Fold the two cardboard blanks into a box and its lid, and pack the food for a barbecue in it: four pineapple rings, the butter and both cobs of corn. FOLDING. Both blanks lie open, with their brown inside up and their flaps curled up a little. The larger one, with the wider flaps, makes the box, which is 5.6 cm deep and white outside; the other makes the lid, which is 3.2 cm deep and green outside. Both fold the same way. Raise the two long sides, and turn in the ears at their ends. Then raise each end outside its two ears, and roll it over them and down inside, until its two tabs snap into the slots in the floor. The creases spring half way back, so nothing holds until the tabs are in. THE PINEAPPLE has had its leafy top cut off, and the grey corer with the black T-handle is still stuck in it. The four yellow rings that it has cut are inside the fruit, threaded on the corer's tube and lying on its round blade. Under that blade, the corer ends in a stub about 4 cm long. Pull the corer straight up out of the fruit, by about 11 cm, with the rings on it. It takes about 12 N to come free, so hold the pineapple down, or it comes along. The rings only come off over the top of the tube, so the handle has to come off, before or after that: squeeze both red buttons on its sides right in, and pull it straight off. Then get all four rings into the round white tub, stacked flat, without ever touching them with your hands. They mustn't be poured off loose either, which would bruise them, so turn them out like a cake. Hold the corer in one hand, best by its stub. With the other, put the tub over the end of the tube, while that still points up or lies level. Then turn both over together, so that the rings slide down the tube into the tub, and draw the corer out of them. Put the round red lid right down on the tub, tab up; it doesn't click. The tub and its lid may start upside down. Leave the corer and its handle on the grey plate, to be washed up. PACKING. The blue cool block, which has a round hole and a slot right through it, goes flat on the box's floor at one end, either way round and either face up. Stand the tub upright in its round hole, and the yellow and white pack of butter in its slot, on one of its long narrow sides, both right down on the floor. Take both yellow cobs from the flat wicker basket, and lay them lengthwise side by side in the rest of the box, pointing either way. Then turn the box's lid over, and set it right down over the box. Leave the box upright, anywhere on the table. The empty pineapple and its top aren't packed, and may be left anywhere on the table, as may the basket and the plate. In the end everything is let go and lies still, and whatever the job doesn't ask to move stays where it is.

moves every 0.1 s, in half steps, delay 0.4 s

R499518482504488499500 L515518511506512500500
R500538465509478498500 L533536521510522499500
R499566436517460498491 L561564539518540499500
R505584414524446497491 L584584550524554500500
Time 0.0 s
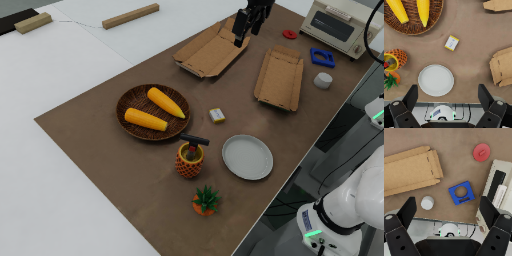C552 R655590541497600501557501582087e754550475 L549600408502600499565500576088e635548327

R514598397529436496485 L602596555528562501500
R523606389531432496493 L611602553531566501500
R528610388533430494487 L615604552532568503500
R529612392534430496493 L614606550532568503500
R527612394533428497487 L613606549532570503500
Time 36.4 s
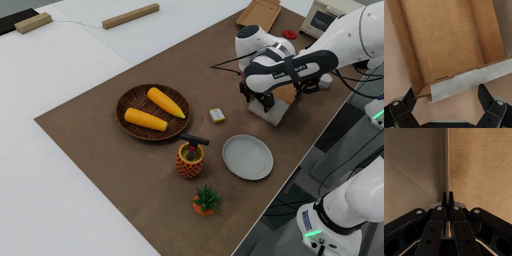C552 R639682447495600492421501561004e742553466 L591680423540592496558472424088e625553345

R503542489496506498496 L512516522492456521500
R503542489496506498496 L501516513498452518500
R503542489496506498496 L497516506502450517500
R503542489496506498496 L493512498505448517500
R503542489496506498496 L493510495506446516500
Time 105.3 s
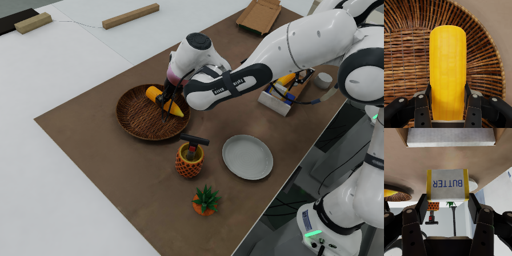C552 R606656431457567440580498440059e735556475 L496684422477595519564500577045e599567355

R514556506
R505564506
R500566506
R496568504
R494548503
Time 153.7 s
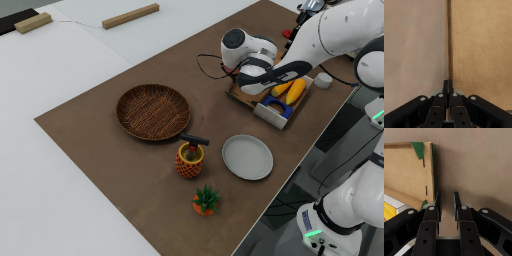C552 R645676528464582456549557566019e745557492 L572682463530585544578504438003e612561356

R498502504 L497532500
R497498506 L497532500
R497498506 L497532500
R500498506 L497532500
L497532500
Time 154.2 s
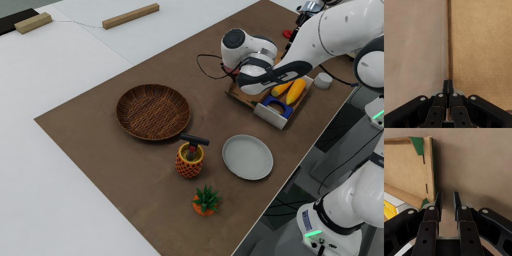C552 R645678527465582454549558565019e745557492 L572682463530585544578505438003e612561356

L497532500
L497532500
L497532500
L497532500
R500522497 L497532500
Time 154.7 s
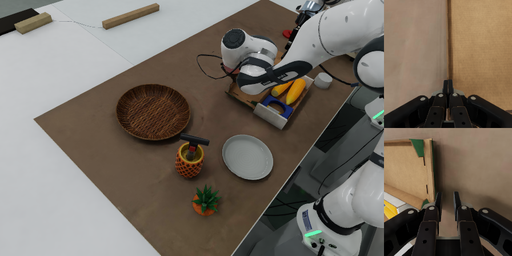C552 R645677527465581454549558565019e745557493 L572682463530585544578505438003e612561356

R499542493500500500500 L497532500
R493550487499500501500 L497532500
R488552484 L497532500
R474536472500500506500 L497532500
R462518462501500507500 L497532500
R452498454497500511505 L497532500
R450486454494500514505 L497532500
R450482457492502515508 L497532500
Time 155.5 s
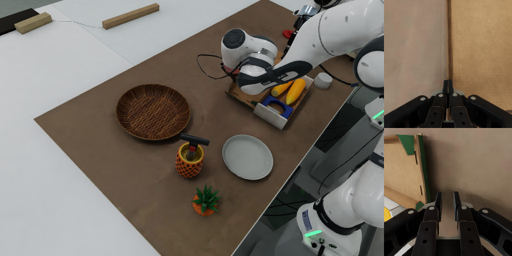C552 R645683526467581452551559563019e743559495 L572682463530585544578505438003e612561356

R449482460492502515500 L497532500
R449486462494500514500 L497532500
R451490464497500511500 L497532500
R451496464498500510500 L497532500
R452500465500500508500 L497532500
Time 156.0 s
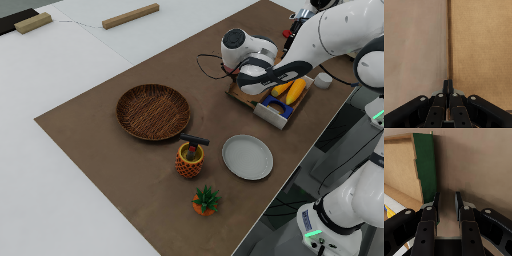C552 R639683518464578448549563561025e741560496 L572682463530585544578505438003e612561356

R459504470504502504500 L497532500
R463506474507502502500 L497532500
R471508480516504494500 L497532500
R478510485523502487500 L497532500
R484514488529502481500 L497532500
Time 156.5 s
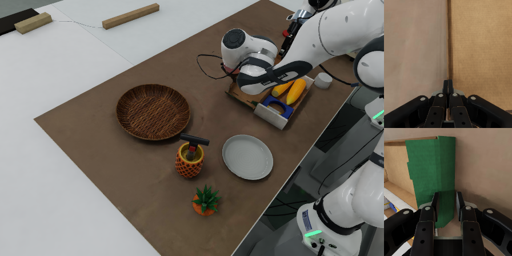C552 R633681512462575446546566559027e739560495 L572682463530585544578505438003e612561356

R489514491535502479500 L497532500
R492516494536502478500 L497532500
R496518496539502478500 L497532500
R499522499539504478495 L497532500
R500524500541504476495 L497532500
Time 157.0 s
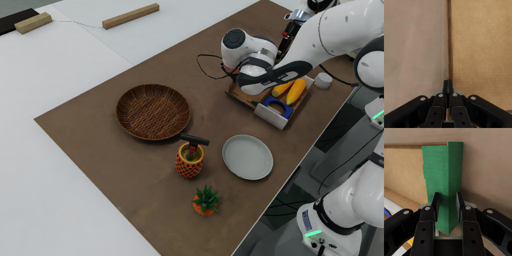C552 R629682510468582453550557565027e737560493 L572682463530585544578505438003e612561356

R501526501539502475494 L497532500
R504524504541502473500 L497532500
R504526504541500473500 L497532500
R504528504539500472500 L497532500
R503524503526500479500 L497532500
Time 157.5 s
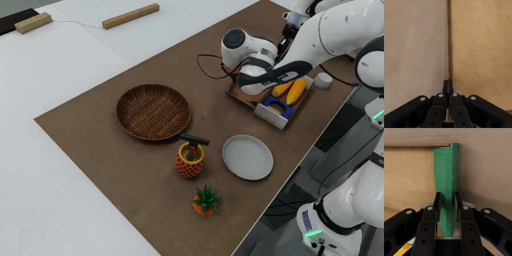C552 R629684510483595475558531576022e734560487 L572682463530585544578505438003e612561356

R501518501515500486500 L497532500
R501514504506500495500 L497532500
R503508506 L497532500
R501506504 L497532500
L497532500
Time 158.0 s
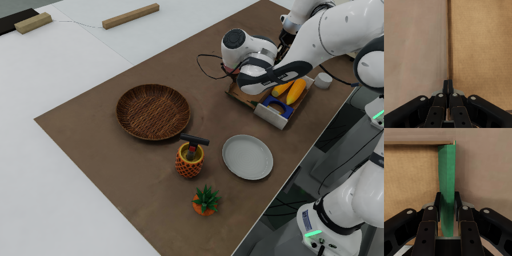C552 R629687510498600498560502580021e730561483 L572682463530585544578505438003e612561356

L497532500
L497532500
L497532500
L497532500
L497532500
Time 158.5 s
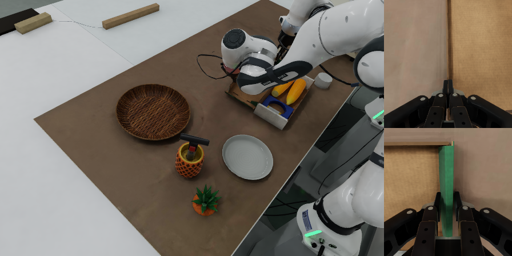C552 R629688510500600500561500579021e729561483 L572682463530585544578505438003e612561356

R500498500504500496478 L497532500
R501496501509500492478 L497532500
R504494502512500489480 L497532500
R501492501515502489490 L496532501
R501494501510502491490 L497524500
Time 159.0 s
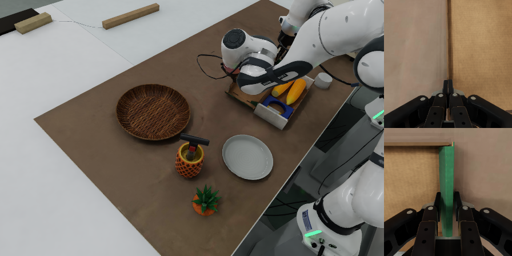C552 R629688511500600500560500580021e729561482 L572682463530585544578505438003e612561356

R503494500507502493490 L497518500
R499504499 L499512499
R497512497 L497504497
R497520497 L499506499497500497521
R496528496 L499506499497500497521
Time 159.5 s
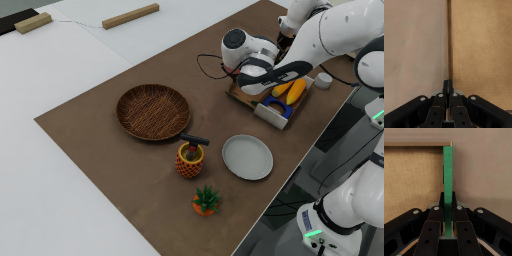C552 R630688511505600507560491579010e727562481 L572682464530585544578505438003e612561356

R495534494 L499506499497502497521
R493538493 L493498504499500499509
R495538491 L488468511
R496538493 L487446512
R496538493 L483440508493484498500
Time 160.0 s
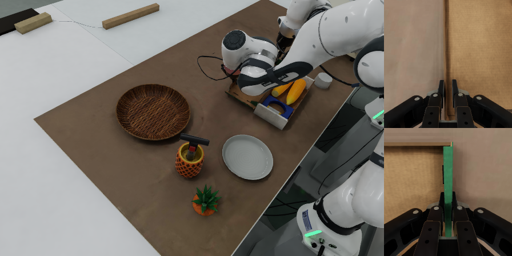C552 R629688511506599508560490579010e727562481 L573684462530585543578503438020e612561356

R496538493 L479442500485468498500
R496538493 L473458495477452499493
R496538493 L472472490473442500493
R496538493 L471486489469436501490
R496538493 L471492486469434501500
